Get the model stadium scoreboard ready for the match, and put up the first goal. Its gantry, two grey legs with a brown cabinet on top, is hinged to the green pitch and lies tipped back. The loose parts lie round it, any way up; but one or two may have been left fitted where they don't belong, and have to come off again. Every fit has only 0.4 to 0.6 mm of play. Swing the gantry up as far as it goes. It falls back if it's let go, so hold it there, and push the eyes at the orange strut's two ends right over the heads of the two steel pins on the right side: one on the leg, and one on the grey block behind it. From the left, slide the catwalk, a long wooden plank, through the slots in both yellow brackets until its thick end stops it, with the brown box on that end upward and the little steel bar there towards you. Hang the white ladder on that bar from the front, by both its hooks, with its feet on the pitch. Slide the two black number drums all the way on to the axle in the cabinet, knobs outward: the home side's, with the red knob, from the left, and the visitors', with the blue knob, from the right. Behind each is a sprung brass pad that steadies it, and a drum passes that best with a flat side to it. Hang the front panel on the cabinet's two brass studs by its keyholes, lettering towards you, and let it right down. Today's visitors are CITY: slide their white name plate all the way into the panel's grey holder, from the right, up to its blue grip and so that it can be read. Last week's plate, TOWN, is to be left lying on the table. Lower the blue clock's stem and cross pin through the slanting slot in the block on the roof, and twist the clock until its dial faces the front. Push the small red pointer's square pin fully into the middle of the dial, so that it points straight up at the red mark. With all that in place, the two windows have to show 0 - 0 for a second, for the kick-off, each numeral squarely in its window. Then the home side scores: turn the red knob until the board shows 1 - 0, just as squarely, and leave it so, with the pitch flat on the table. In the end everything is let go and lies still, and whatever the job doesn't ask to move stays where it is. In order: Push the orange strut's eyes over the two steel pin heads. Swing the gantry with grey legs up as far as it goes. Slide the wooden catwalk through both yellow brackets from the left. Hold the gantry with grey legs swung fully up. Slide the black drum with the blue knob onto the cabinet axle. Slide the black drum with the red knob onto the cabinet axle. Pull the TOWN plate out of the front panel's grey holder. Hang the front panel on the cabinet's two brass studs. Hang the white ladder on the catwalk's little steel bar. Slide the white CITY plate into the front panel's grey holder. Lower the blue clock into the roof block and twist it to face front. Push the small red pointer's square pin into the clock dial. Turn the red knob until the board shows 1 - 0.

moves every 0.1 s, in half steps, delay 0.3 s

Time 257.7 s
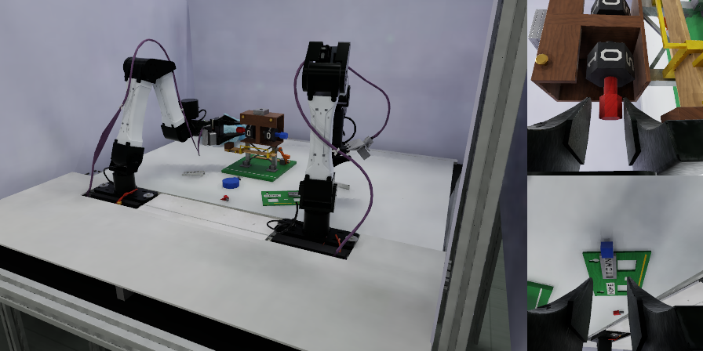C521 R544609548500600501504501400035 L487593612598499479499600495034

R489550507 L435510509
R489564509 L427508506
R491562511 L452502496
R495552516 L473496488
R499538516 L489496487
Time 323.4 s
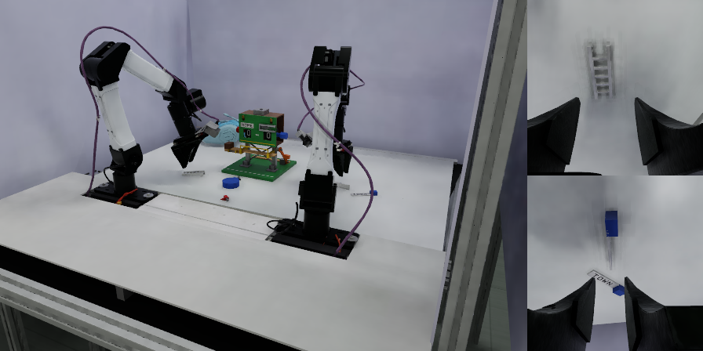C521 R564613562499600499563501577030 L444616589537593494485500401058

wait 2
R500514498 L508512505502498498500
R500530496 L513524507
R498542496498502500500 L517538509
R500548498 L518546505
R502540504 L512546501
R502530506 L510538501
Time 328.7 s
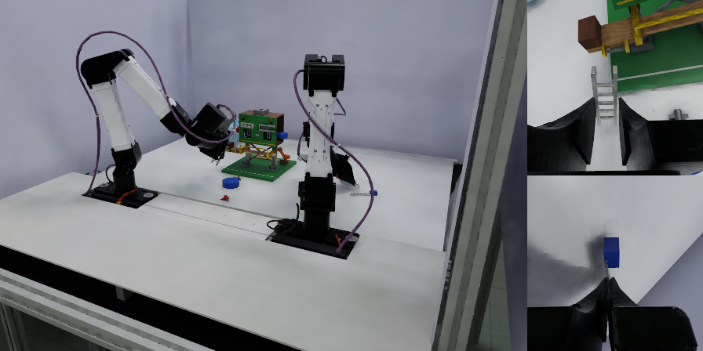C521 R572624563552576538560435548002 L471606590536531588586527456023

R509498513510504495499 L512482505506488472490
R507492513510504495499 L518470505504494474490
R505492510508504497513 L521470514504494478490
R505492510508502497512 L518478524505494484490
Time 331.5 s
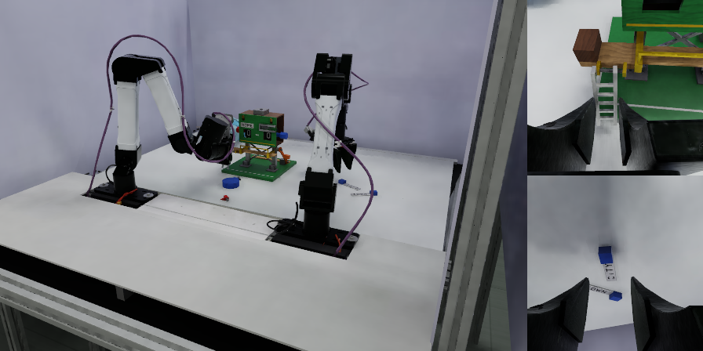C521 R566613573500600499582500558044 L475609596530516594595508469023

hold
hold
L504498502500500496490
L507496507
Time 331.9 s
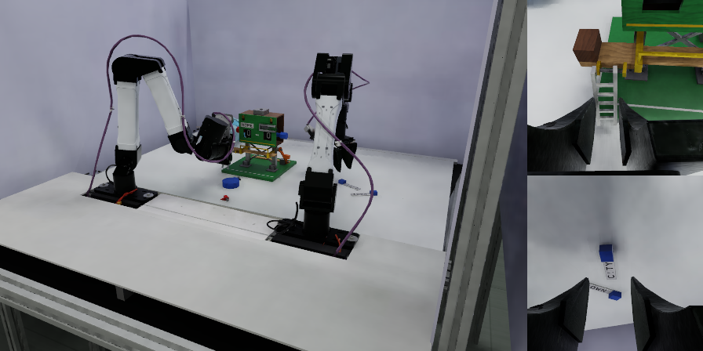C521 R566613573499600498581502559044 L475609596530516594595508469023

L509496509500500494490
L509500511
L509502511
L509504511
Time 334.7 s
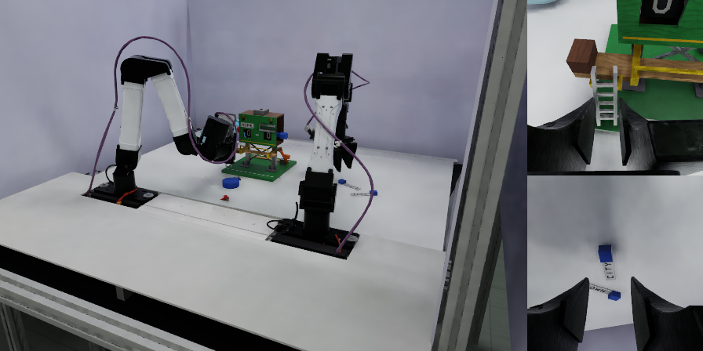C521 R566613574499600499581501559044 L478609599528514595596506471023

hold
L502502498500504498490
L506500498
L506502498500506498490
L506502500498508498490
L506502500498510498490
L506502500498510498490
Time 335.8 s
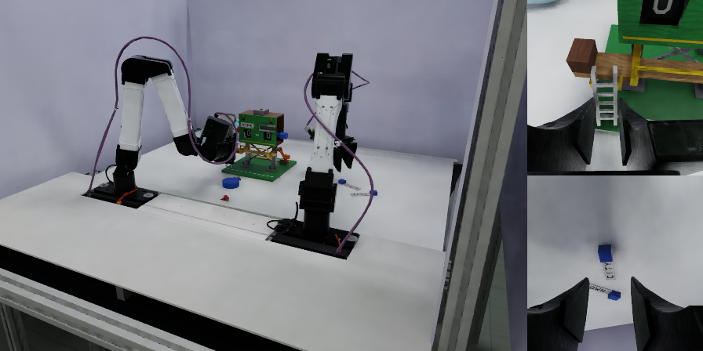C521 R566613573499600499581501559044 L478609599528513595596505471023

L506502498498514498490
L506502496498512500490
L506502496498512500490
L506502498498512500490
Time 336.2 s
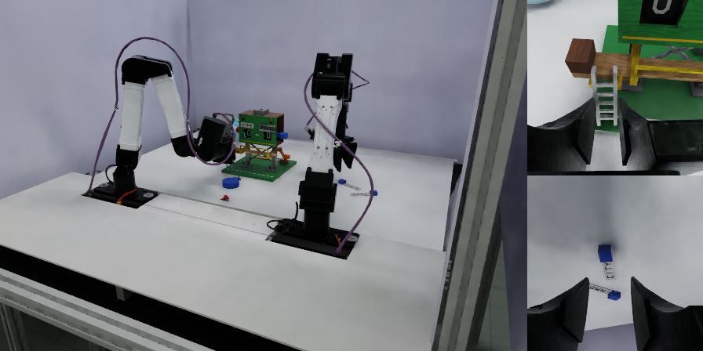C521 R566613573499600499581501559044 L478609599532513594595502468023

L506502498496512500490
L506502496496512500490
L506502496498512500490
L506502498498512500490
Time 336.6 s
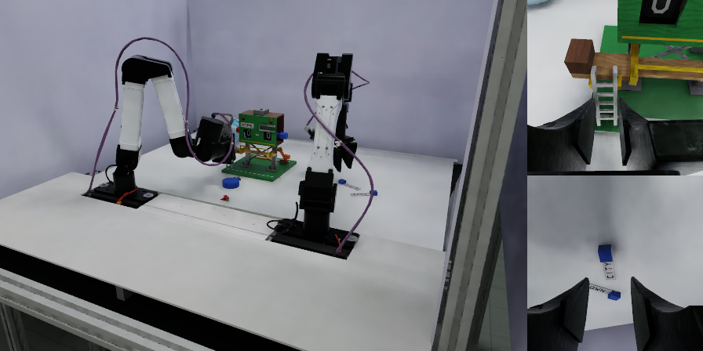C521 R566613573499600499581501559044 L478609599535513593594501465023

L506502498498512500490
L506502498498512500490
L506502496498512500490
L506502496498512500490
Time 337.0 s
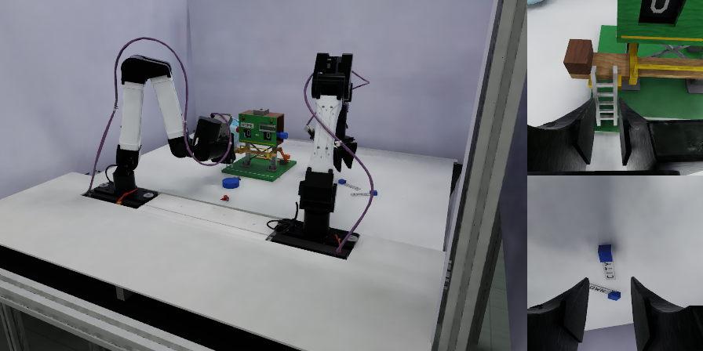C521 R566613573499600499581501559044 L478610599537513592593500462023

L502502498496510500490
L500504500496508502490
L500504500498508502490
L500504500498506504490
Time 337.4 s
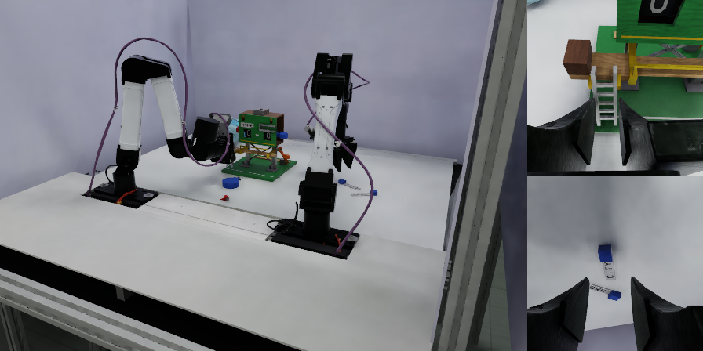C521 R566613573499600499581501559044 L478610599540513591592498460023

L500504498
L500504498
L500504498
L500504498
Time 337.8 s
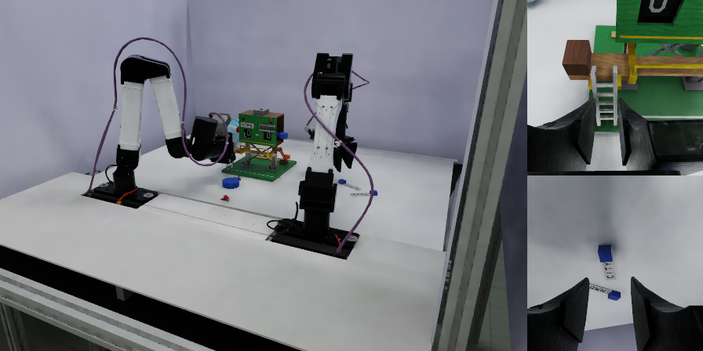C521 R566613573499600499581501559044 L478610599542513590591497458023

L500504500
L500504498
L500504498
L500504498
L500504498
L500504498
L500504498
L500504500
L500504500
L500504498
L500504498
L500504498
L500508496
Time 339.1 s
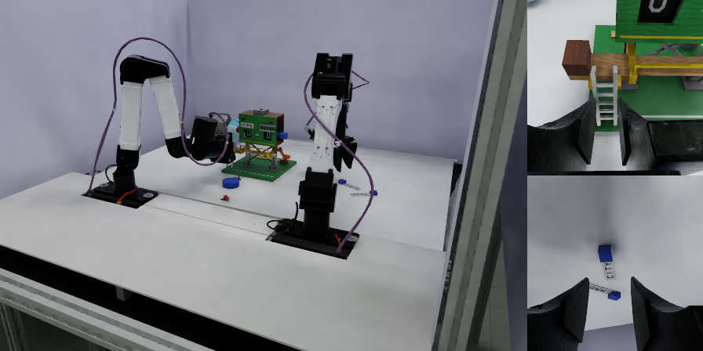C521 R566613573499600499581501559044 L478610599543513590590498457023

L501510492502504502490
L501512492
L499516492
L497518492
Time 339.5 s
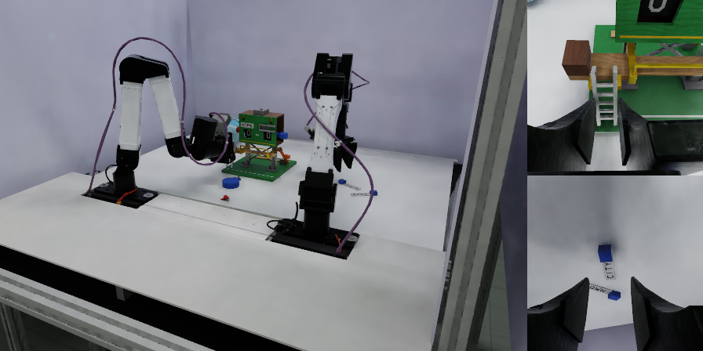C521 R566613573499600499581501559044 L478610599543514589590498457023

L497520490
L497518492
L497518492500502506490
L497520492497502508490
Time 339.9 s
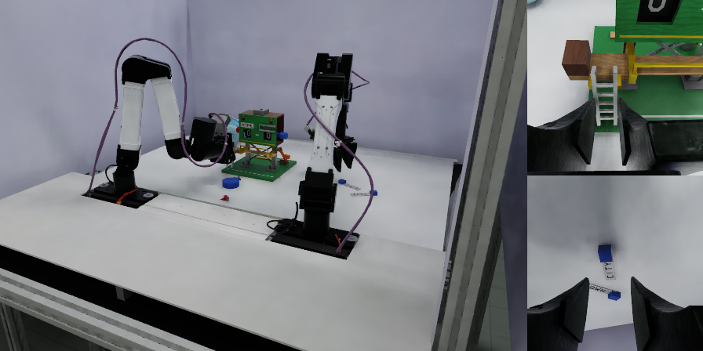C521 R566613573499600499581501559044 L478610599544512589590497456023

L497520492498502506490
L497520492498502506490
L497518492498502506490
L496514494
L498508496
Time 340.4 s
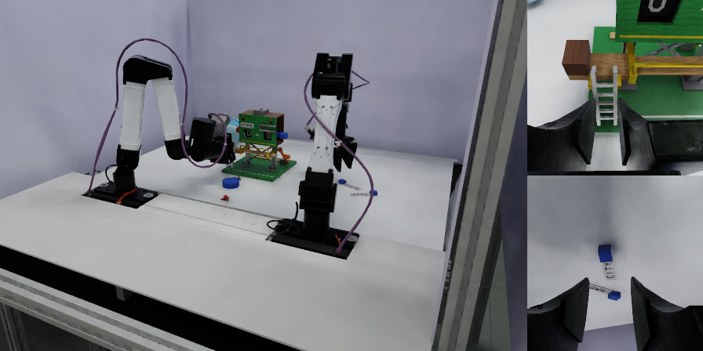C521 R566613574499600499581501559044 L478610599544512589590497456023

L498506496
L498506496
hold
hold
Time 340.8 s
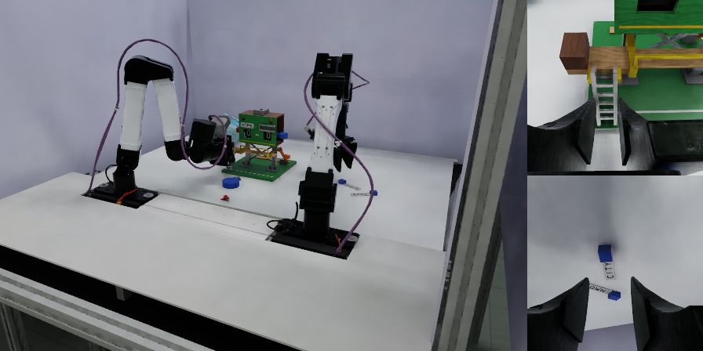C521 R566613574499600499581501559044 L477612598544513589590499456023

hold
L500500500500498500533
L500500500500498500533
L500498500502498500528
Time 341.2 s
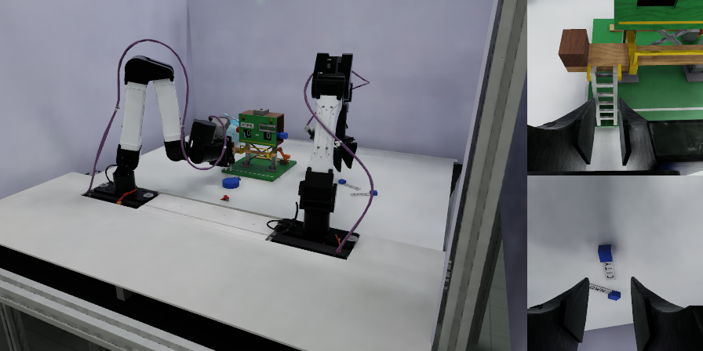C521 R566613574499600499581501559044 L477612598544514589589499455023

L489484515504490496500
L486478521507486493500
L488478519507486493500
L491478517505488492500
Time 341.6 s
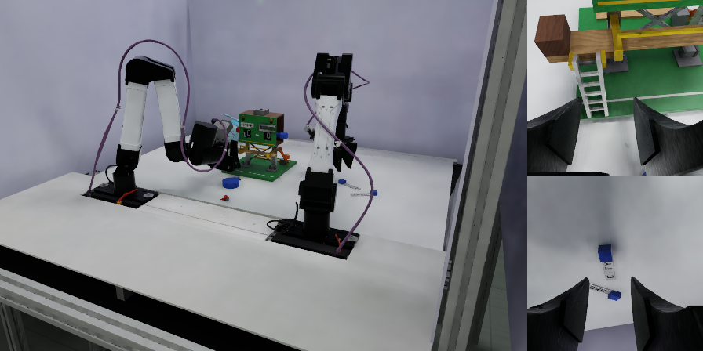C521 R566613574499600499581501559044 L479615595549518585586500450055

R496516496500496500500 L489478509504490494500
R491532493500492500500 L490478501502494496500
R491546491500490500500 L490476495
R493556487498490500500 L491476489
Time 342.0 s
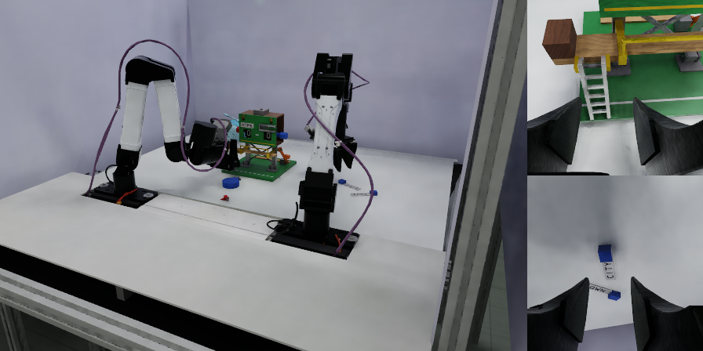C521 R566613574499600499581501559044 L479614596547516587588500452055

R494552494498492500500 L484476479
R496546500500492500500 L477480466500500506500
R496542502500492500500 L483470457501506510500
R496544498498492500500 L489462457505510512500
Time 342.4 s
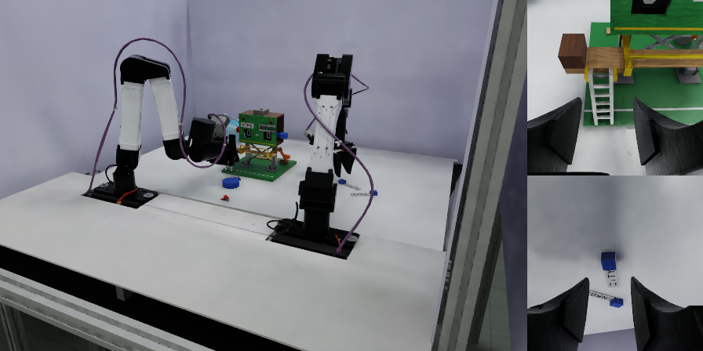C521 R566617572499600498580501559044 L478610597545513589589497455055

R494538494496494500500 L511440457514522521500
R495534492494494502500 L532420454524534528500
R495530490494494502500 L548410456530540532500
R495530490492494501500 L562402455532546533500
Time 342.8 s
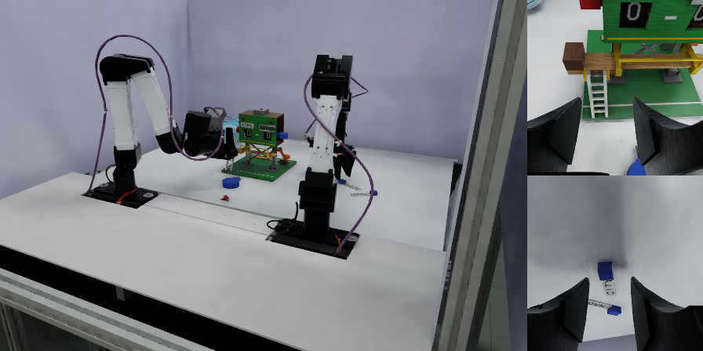C521 R566620573500600501580499560044 L477602591548510587588496452055

R495530488492494501500 L553428460526540530500
R493530487492494501500 L543454463522536530500
R493528487492494501500 L528482472514526525500
R495524490492496501500 L522494478511520519500
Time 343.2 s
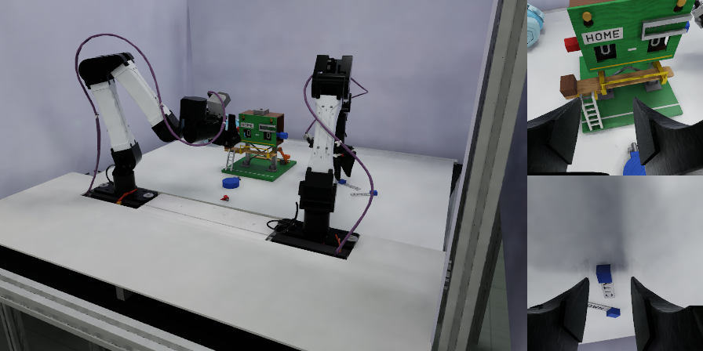C521 R566620574500600502580498560044 L482587586558504581581508442055

R498516494 L518496481505516512500
R500508498 L517492483504514506500
L517490483502512504500
L515488483502510502500
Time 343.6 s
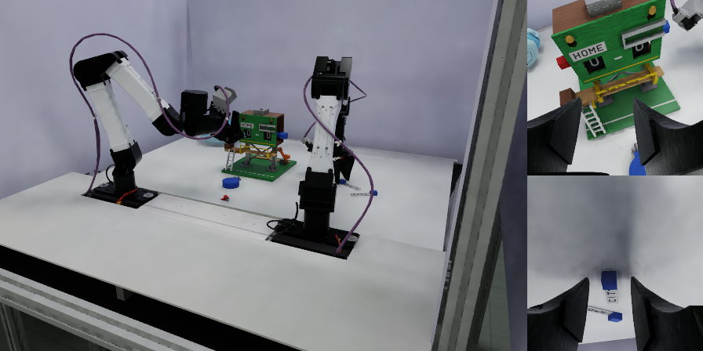C521 R565623572500600499578501562044 L484584584564505576574519436055

L513488487502510500500
L509492491500506500500
L504496496
hold
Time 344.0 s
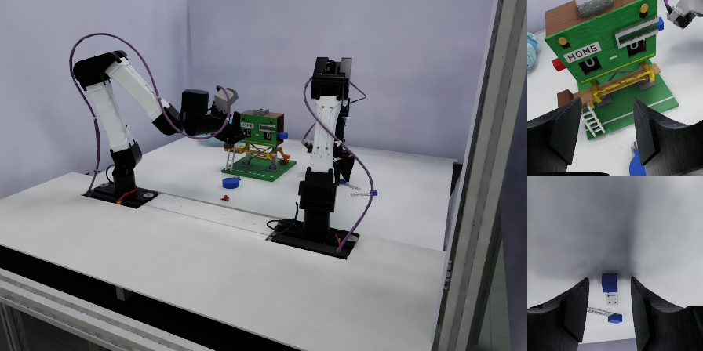C521 R565624572500600499578501562044 L486584583567506574572522434055

hold
hold
hold
hold
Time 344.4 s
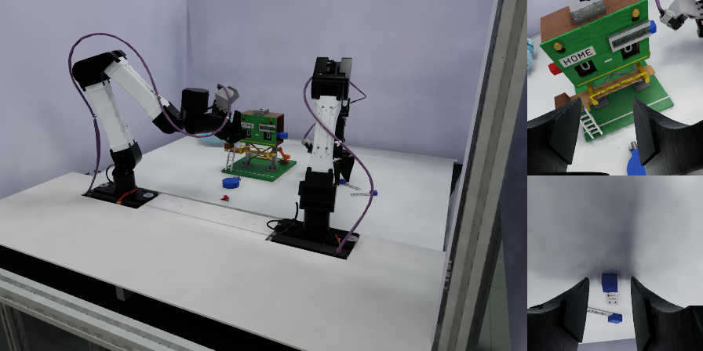C521 R565624572500600499578501562044 L487583582569506573570522432055

R500500498500500500460
R500500500500500500460
R500500498500500500468
R498500498500500502486
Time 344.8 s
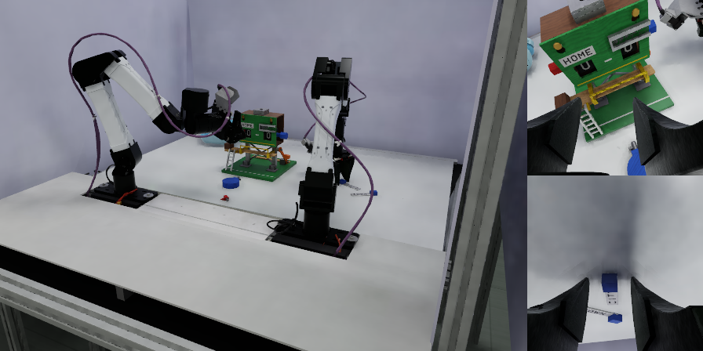C521 R565624572500600499578501562038 L487583582569506573570522432055

R498500498500500502486
R498500498500500502486
R496484496500502502490
R496468494498504502490
R494446498506516496490
R496424506515530489490
R493396515538552481490
R492368523558568473490
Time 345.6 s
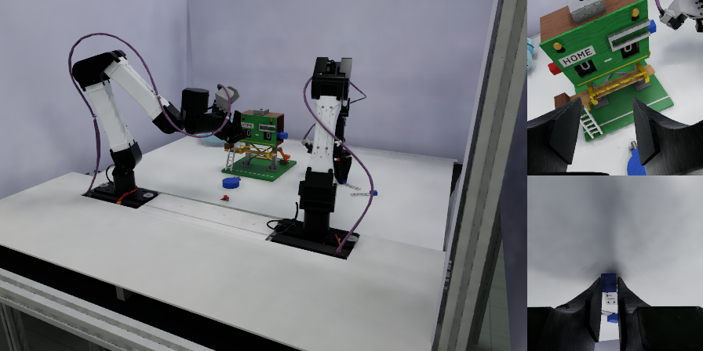C521 R565624572500600498578501562015 L487583582569506572570522432055

R486364523572576474490
R486376525580578476490
R482400529581578486490
R479418532581576492490
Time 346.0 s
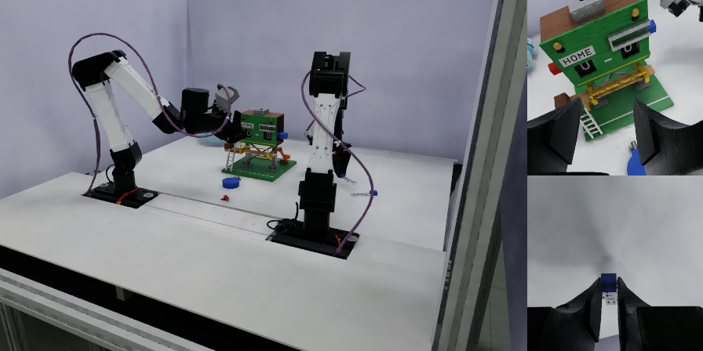C521 R563615571507600507589491545015 L487583582569506572570522432055

R477422538584574501490
R477418542590574505490
R476412546593572511490
R476408548597570518490
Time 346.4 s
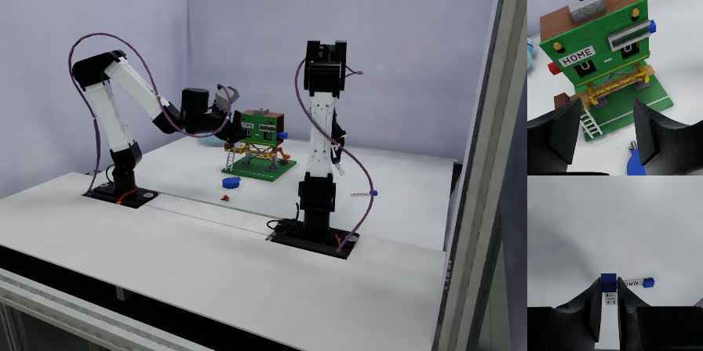C521 R557604570520593532596476510015 L487583582569506572570522432055

R474408550598566524490
R474408548600564530490
R476406544602562534490
R476402544603558540490
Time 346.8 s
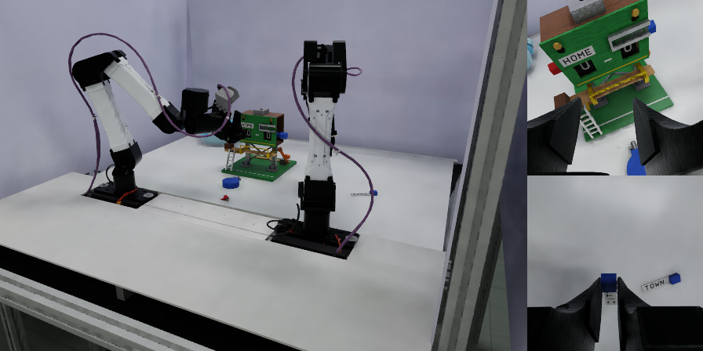C521 R551599571528580553595483475015 L487583582569506572570522432055

R479398542605556544490
R481394541606552549490
R481390539606548553490
R481388535608544557490
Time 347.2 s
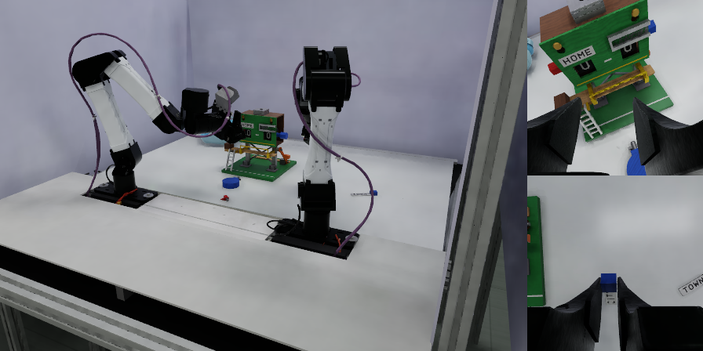C521 R546594573534562571587509451015 L487583582569506572570522432055

R482384529608540561490
R484380525609536565490
R491376515611532569490
R497370510613530571490
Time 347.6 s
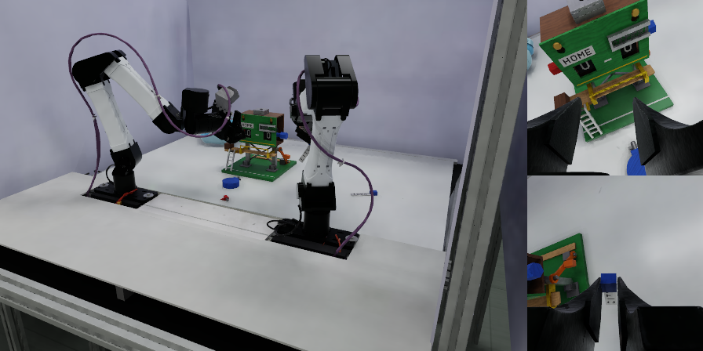C521 R541590574537542583570545445015 L487583582569506572570522432055

R500386500605526569490
R500400496597520566490
R500436494576516554490
R500462494557514545490
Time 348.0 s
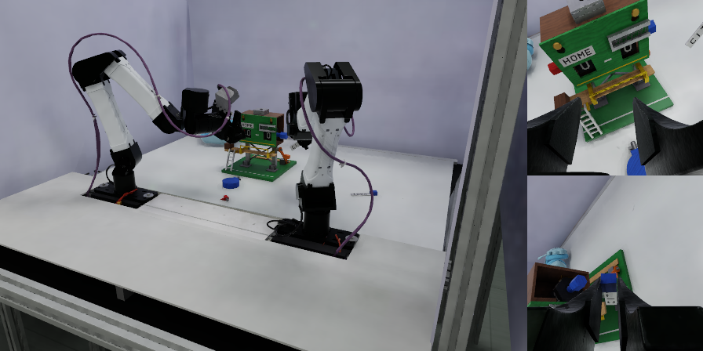C521 R539585575540520589547579461015 L487583582569506572570522432055

R496460498544512532490
R494454502536512523490
R487448507533510517490
R483452509527508514490
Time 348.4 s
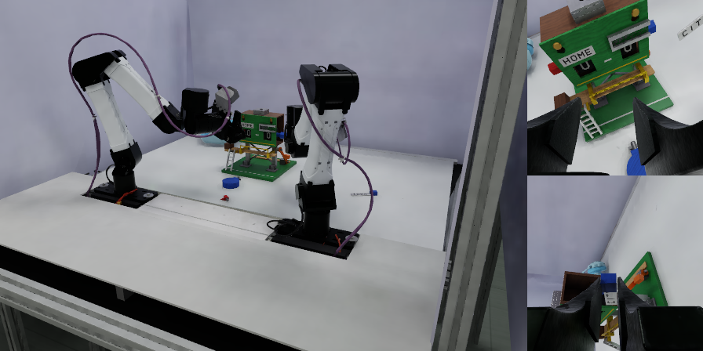C521 R538586574543509590527594478015 L487583582569506572570522432055

R479454512523504512490
R474450518521502510490
R483444517523504510490
R491440515523504510490
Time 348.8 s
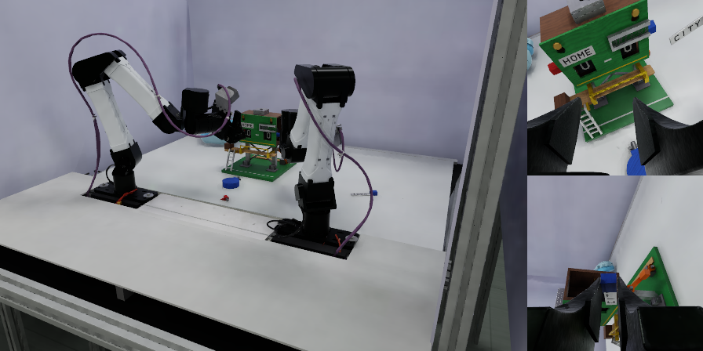C521 R534587575544507590522596482015 L487583582569506572570522432055

R501440510523506510490
R505440508523506510490
R503440508523506510490
R503440508523506510490
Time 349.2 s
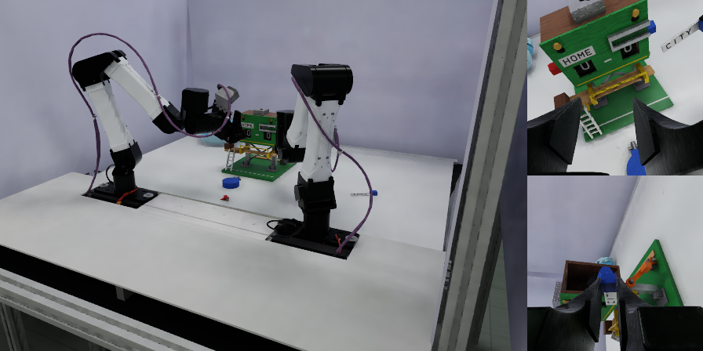C521 R531588576543507590522596482015 L487583582569506572570522432055

R503446508521504508490
R502460504516502505490
R500476500510502503490
R500488498
